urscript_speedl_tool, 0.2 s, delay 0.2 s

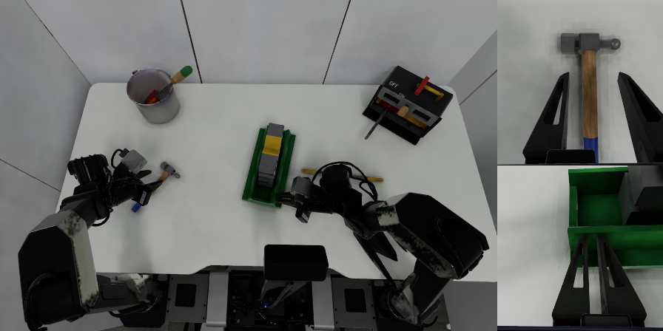R 70 791 239, -85 48 22, 26 2 97, 11. L -271 768 290, 43 71 56, 79 0 -61, 43. Camera 824, -2 92 39, 100 2 0

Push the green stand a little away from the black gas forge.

speedl(in_tool([0.006, 0.000, 0.009, -0.06, -0.02, 0.03]), a=5) # right
rq_move(225) # right
speedl(in_tool([0.000, 0.000, 0.000, 0.00, 0.00, 0.00]), a=5) # left
rq_move(139) # left
